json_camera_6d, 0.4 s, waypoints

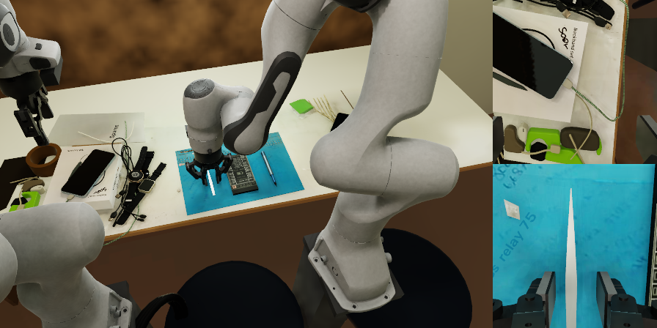R -102 43 1045, 1 65 76, 97 -20 16, 28. L -438 -78 778, -1 68 73, 25 71 -66, 85. Camera 849, 0 -64 -76
{"right": {"position": [-0.102, 0.043, 1.045], "rotation": [-0.262, -0.731, 0.630, 0.965, -0.204, 0.165], "gripper": 0.028}, "left": {"position": [-0.438, -0.078, 0.778], "rotation": [0.967, -0.181, 0.179, 0.255, 0.710, -0.657], "gripper": 0.085}}

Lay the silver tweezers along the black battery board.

{"right": {"position": [-0.104, 0.024, 1.028], "rotation": [-0.264, -0.737, 0.622, 0.964, -0.204, 0.167], "gripper": 0.028}, "left": {"position": [-0.438, -0.078, 0.778], "rotation": [0.967, -0.181, 0.179, 0.255, 0.710, -0.657], "gripper": 0.085}}
